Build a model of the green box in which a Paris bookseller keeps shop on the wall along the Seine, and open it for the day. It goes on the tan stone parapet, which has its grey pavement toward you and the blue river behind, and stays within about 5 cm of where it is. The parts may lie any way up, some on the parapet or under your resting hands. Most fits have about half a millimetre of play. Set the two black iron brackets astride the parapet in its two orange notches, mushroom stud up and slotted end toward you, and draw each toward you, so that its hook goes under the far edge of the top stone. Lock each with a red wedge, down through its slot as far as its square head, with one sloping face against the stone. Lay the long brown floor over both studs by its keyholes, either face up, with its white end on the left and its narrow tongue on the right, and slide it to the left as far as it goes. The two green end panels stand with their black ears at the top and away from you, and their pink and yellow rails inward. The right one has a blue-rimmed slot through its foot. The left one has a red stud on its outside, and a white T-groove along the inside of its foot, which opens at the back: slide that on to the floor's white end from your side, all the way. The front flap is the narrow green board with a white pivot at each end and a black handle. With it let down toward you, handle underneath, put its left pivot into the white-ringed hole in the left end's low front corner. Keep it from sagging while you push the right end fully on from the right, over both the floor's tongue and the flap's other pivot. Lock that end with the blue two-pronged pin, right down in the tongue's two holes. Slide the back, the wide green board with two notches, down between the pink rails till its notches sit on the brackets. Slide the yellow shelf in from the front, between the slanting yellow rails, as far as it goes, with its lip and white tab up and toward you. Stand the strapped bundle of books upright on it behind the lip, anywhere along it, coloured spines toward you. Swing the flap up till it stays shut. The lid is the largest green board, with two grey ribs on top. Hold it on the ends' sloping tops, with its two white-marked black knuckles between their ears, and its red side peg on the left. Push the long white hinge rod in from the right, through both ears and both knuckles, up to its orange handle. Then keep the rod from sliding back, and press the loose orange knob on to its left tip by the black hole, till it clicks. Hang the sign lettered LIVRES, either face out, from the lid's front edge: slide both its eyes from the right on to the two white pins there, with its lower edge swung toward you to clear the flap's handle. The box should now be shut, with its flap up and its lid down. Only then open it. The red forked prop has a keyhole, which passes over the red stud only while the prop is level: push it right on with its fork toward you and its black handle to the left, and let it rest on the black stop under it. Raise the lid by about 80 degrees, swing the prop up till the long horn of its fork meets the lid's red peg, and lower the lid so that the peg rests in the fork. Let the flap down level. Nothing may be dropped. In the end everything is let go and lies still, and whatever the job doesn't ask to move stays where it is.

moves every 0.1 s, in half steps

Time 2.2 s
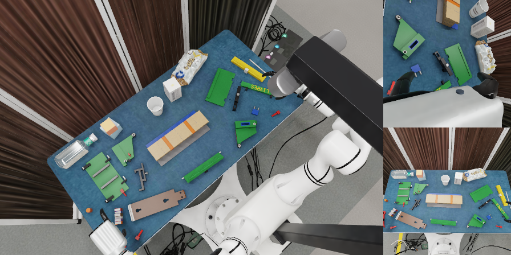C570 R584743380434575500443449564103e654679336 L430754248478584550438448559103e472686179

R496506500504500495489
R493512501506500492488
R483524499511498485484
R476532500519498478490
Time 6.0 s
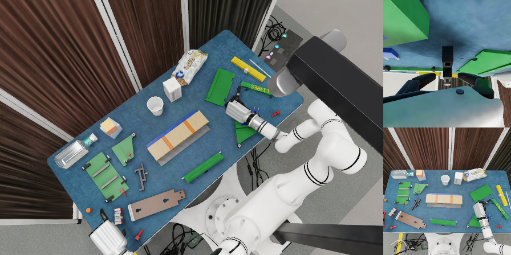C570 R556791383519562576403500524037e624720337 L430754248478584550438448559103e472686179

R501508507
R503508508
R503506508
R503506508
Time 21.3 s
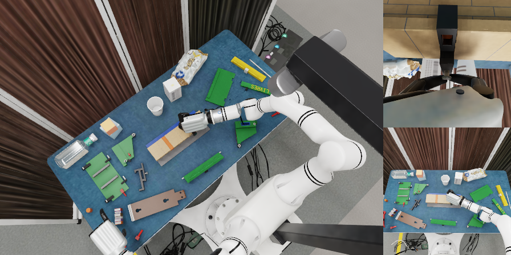C570 R492779359455564562421504439000e586705345 L430754248478584550438448559103e472686179

R505502494
R508500493
R508500493
R506500492
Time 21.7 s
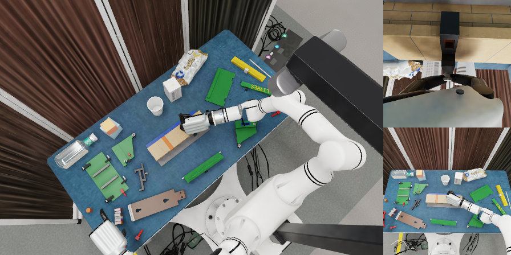C570 R494779358455564562421504438000e587705346 L430754248478584550438448559103e472686179

R503500493
R503498493
R504498495
R504500495
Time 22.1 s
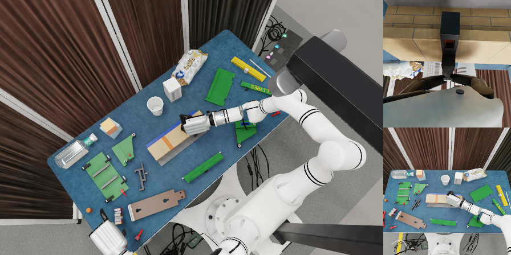C570 R495779357455564562421504439000e588704347 L430754248478584550438448559103e472686179

R500500500
hold
hold
hold
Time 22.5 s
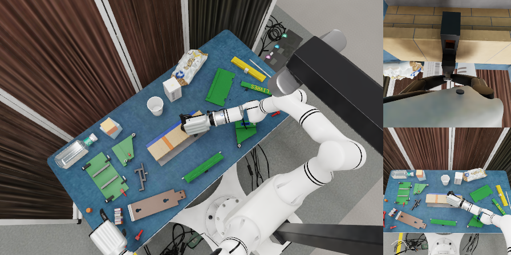C570 R495779357455564562421504439000e588704347 L430754248478584550438448559103e472686179

hold
R497498501 L495496515504496502491
R494498504 L490490531507492503491
R493490505500500500514 L488482554514488502486
R491484505500500500506 L484478566519484502491
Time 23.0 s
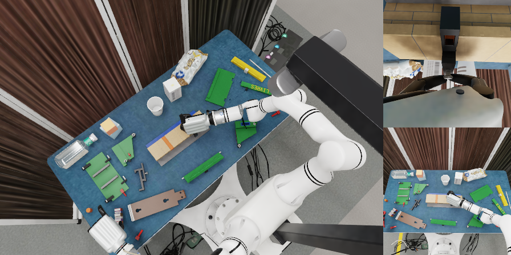C570 R494778358455564562421504439002e588703347 L427752254472580552436444552088e471691181

R492484507 L485480564517486501500
R497474505496500500506 L487482565518484500491
R505464503491500500508 L487482569520480501490
R507460503491500500500 L490484571521482499500
